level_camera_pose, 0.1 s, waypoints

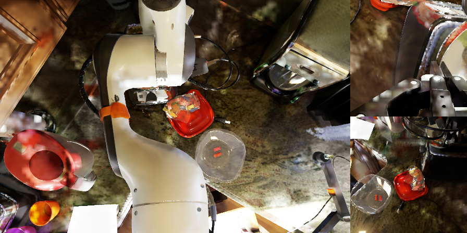R -25 751 257, 0 100 -2, -96 -1 -28, 3. Camera 996, 0 99 14, 100 0 0
R494688314500600498404499472003

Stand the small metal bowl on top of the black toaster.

R494688315500600500404500472000
